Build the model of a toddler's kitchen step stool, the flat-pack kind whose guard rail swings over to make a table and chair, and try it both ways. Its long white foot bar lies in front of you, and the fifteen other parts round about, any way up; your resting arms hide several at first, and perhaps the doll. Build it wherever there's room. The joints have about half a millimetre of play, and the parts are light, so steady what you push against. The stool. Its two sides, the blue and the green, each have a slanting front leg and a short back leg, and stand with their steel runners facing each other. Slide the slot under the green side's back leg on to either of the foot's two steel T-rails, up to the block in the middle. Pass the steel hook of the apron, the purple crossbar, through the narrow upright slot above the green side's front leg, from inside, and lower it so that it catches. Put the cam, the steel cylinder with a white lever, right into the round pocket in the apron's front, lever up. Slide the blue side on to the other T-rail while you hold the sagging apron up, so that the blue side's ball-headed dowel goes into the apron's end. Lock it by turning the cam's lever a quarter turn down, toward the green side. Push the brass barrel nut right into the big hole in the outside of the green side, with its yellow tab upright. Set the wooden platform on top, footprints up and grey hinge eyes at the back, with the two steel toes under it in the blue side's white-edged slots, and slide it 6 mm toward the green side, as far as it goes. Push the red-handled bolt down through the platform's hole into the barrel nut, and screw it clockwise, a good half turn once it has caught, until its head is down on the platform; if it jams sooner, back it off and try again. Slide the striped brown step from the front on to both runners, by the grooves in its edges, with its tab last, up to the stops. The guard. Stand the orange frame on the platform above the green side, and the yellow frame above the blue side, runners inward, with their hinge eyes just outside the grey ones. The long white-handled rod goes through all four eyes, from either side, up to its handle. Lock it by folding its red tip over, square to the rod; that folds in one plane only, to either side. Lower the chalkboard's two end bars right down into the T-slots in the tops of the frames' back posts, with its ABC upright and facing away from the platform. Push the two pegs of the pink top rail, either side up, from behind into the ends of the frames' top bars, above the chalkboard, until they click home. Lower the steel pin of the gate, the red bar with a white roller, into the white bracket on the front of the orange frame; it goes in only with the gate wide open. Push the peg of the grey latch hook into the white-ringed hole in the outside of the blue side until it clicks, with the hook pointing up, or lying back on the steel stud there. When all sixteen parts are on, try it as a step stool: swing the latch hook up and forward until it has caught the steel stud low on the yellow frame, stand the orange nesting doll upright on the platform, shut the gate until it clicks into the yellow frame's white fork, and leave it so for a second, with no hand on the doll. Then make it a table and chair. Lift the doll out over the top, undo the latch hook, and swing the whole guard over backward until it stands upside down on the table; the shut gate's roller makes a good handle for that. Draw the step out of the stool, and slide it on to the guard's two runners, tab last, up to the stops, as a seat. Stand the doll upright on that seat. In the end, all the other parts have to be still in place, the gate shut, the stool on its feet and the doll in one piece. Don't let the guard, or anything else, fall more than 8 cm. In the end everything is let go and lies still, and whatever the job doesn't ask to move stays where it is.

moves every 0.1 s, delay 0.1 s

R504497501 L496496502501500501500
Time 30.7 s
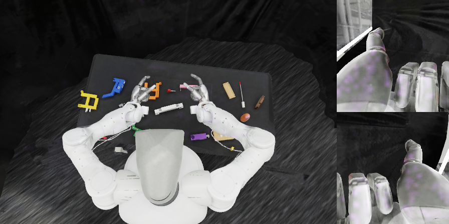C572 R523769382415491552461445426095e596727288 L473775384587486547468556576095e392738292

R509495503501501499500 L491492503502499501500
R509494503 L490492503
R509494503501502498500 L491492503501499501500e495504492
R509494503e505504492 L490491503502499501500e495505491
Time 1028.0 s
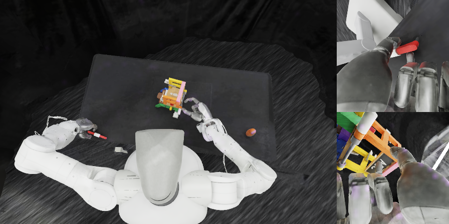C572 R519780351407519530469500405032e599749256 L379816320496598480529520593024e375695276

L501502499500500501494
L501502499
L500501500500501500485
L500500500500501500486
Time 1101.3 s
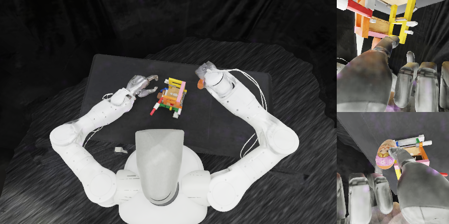C572 R542744373523596513530505405028e599697288 L480764379573560531504450586032e387724293

R486496502
R486496502500498500490
R486497502500497500490
R487497501e493491505
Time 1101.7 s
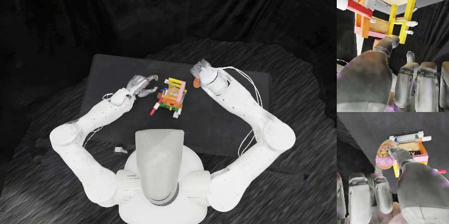C572 R536743374524596513534505406028e596696292 L480764379573560531504450586032e387724293

R487497501501498499490e493490505
R487498501501497499490
R486499500500497499490
R486498500500497499490
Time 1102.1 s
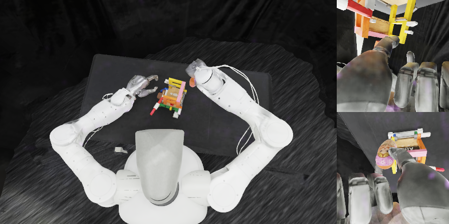C572 R530742375524596515537505407028e593694294 L480764379573560531504450586032e387724293

R486498500
R486498500501498500490
R486498500501497499490e491491505
R487499500500497499490e491490505
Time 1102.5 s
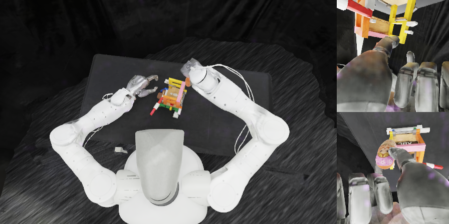C572 R524741375525595516541505409028e590693297 L480764379573560531504450586032e387724293

R487499500500498499490
R486501499500497499490
R486501499501497499490
R486501498501497500490
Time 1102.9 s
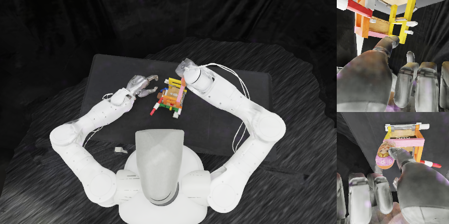C572 R519741375526595518544505410028e586690299 L480764379573560531504450586032e387724293

R486501498500498499490
R485502499500498499490e489493505
R485502499500497499490e490492504
R489500499
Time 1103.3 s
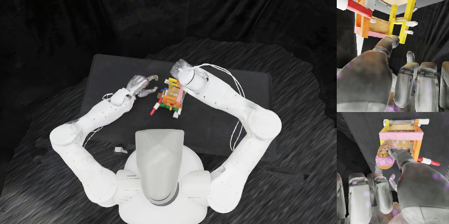C572 R513741375526595519547505412027e583689301 L480764379573560531504450586032e387724293

R489503498500498499490
R488506498501498499490
R488508498501497499490
R488508498
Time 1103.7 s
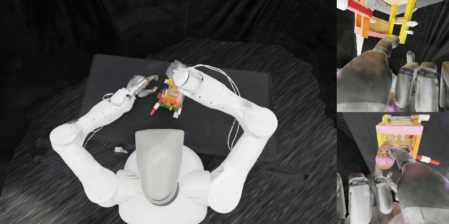C572 R508743374527594521550505414027e580688303 L480764379573560531504450586032e387724293

R488508497500498499490
R491506498
R495509499
R497513500
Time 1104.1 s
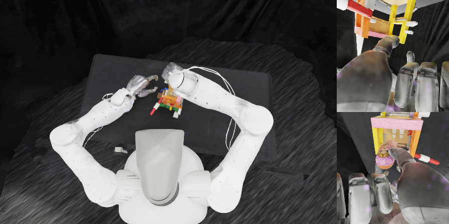C572 R503746373527594522552505415027e577690305 L480764379573560531504450586032e387724293

R498515499500499500490
R498513499e497500501
R499513500e497500501
R499513500
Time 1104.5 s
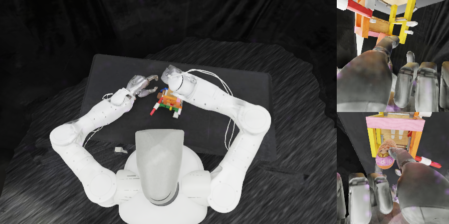C572 R503751373527594522553505415027e576691306 L480764379573560531504450586032e387724293

R500514500
R500512500
R500512500
R500513500
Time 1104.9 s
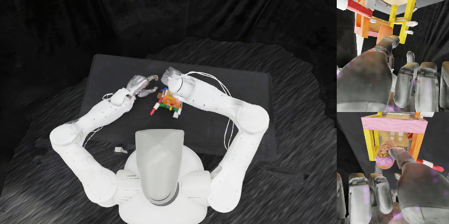C572 R503756373527594522553505415027e576693306 L480764379573560531504450586032e387724293

R500514500
R500512500
R500511500
R500511500
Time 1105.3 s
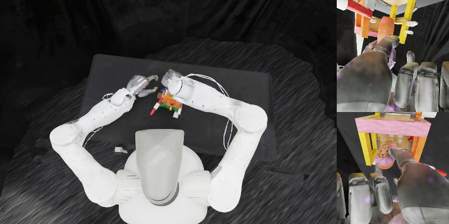C572 R503761373527594522553505415027e575695307 L480764379573560531504450586032e387724293

R500510500
R500509500
R500508500
R500508500
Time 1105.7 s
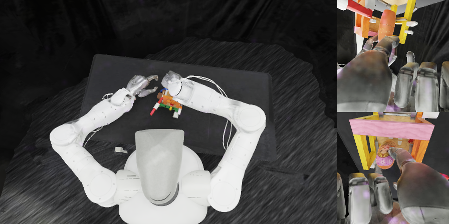C572 R503765373527594522553505415027e575697307 L480764379573560531504450586032e387724293

R500504500
R500504500
R500505500
R500506500
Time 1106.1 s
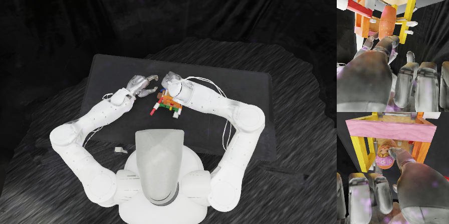C572 R503767373527594522553505415027e575698308 L480764379573560531504450586032e387724293

R500505500
R500504500
R500504500
R500504500
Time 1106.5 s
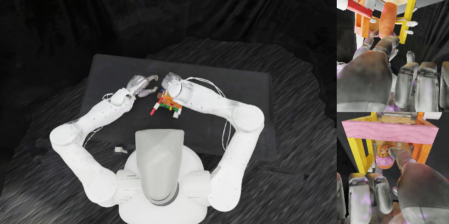C572 R503769373527594522553505415027e575699308 L480764379573560531504450586032e387724293

R500504500
R500504500
R500504500
R500504500
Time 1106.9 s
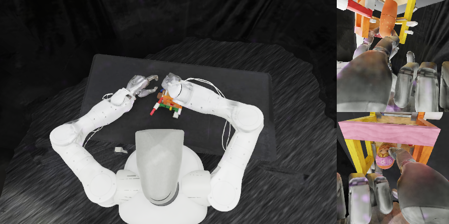C572 R503771373527594522553505415027e574699308 L480764379573560531504450586032e387724293

R500504500
R499504500
R499504500
R500504500
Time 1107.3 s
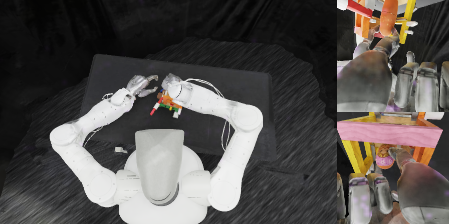C572 R503772373527594522553505415027e574700308 L480764379573560531504450586032e387724293

R500503500
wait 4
R500501500
R500503500499500499490
R500504500
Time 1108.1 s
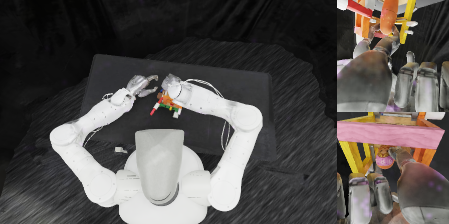C572 R503773373528594522553504415027e574700308 L480764379573560531504450586032e387724293

R500503499498500500490
R500503499
R499504499
R499504499499499499490
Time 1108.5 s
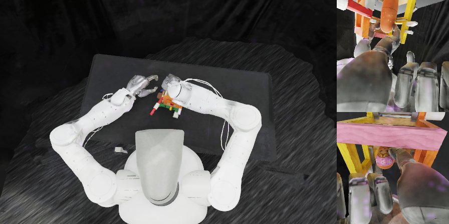C572 R503775373528594520553503415027e573701309 L480764379573560531504450586032e387724293

R500503500
R500503500
R500503499
R500503498
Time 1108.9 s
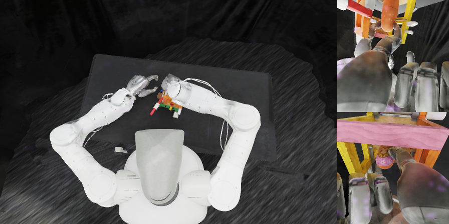C572 R502775374528594521554502416027e572701309 L480764379573560531504450586032e387724293

R501503498
R501502499
R500502498
R500503498
R501503498
R501502498
R500502498
R500503498
R501503498
R501502498
R500502498
R500503498
R500503498499500500515
R500502498499500500515
R501502498499500500514
hold
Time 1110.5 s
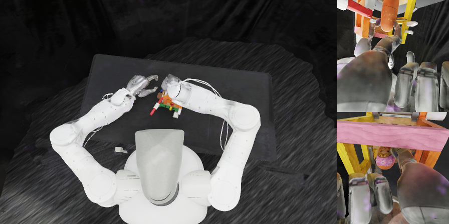C572 R502776373528594520554502416035e572701309 L480764379573560531504450586032e387724293

hold
hold
hold
R502499501500500500519
R504497501500500500519
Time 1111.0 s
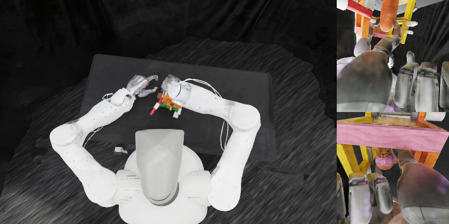C572 R503776373528594520554502416041e573701309 L480764379573560531504450586032e387724293

R503498501500500500510
hold
hold
hold
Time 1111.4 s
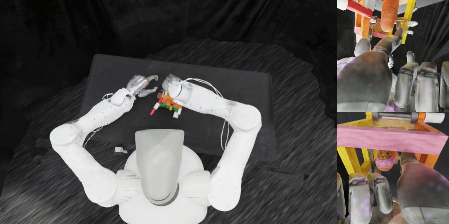C572 R503775373528594519554501416054e573701309 L480764379573560531504450586032e387724293

hold
R500496500
R499492499
R498489499
R497487499
R497486498
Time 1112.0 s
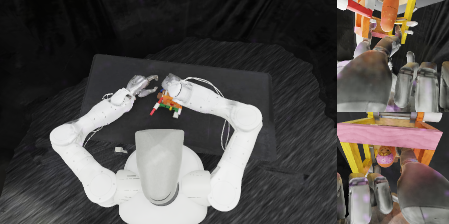C572 R503772373528594520554501416054e574699308 L480764379573560531504450586032e387724293

R498491499
R499491500500499501500
R499487499500497501500
R499485499501497501500
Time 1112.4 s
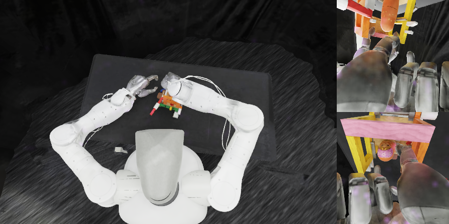C572 R502767372527594520555502417054e574697308 L480764379573560531504450586032e387724293

R499485499501497501500
R499491500
R500491500500496501500
R501487499500493502500
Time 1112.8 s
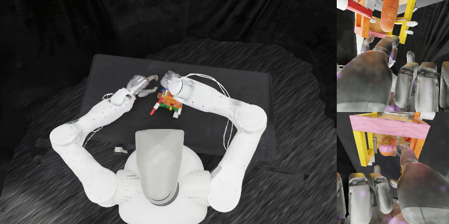C572 R502763372526594522558503419054e576695307 L480764379573560531504450586032e387724293

R501485499501492502500
R501487499501492501500
R503488498501490501494 L501497496500500502500
R504488496501487501494 L501495491500499505500
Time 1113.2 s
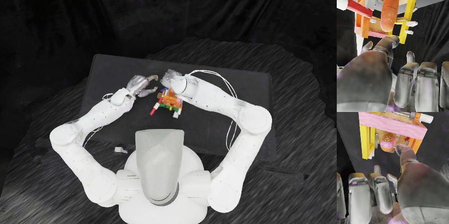C572 R502757371521595525568505427054e578692305 L480764378573561531504450586032e387724293

R504490496500489501500 L500495492500499505500
R504494497500492501496 L500495491500499505508
R504496497500493500500 L500496488499499506508
R504497496500494500500 L500496487499499506505
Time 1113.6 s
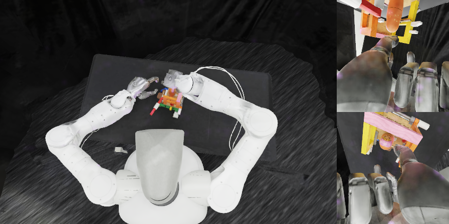C572 R504754370515595528578506438047e582689302 L480762374568566532507451587036e384721291

R504497497501494500500 L500495488500498506500
R504497497500493499500 L500495488500498507500
R503498498500495500500 L500497492500499505500
R503499498500496500500 L500499491500499504512
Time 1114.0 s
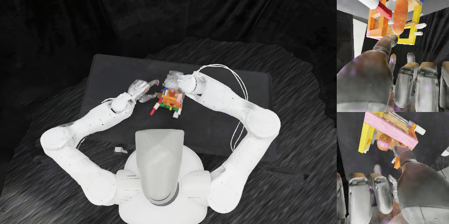C572 R505753368513595530584505446046e583688301 L480760369561572533510452587038e382718289

R505501496500494499500 L501500487499499506512
R505500495500494499500 L501499487499499507506
R505500495500494499500 L501499487500498507500
R505500496500493499500 L500499486500498507500
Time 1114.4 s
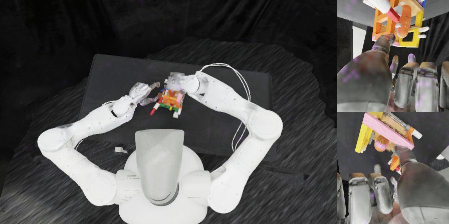C572 R507753366512594531588504453046e585688299 L481760364554577534513453588049e380716288

R504500497500495499500e501493497 L500499490499499505500
R505501497501496499500e500492497 L500501490499499505509
R505502496501495499500 L501503488499499506509
R505503496500495499500 L501503487500499507505
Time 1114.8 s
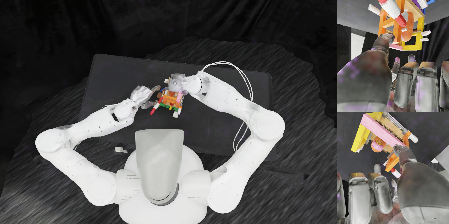C572 R509753365511594532592503460046e586686298 L481760359546582534515455588054e379714287

R505503496500495499500 L501503487500499507500
R505503497500495499500 L501503487499498506500
R504502497500496499500e498492498 L500503489499498505500
R503501498e497491499 L500503491500499505500
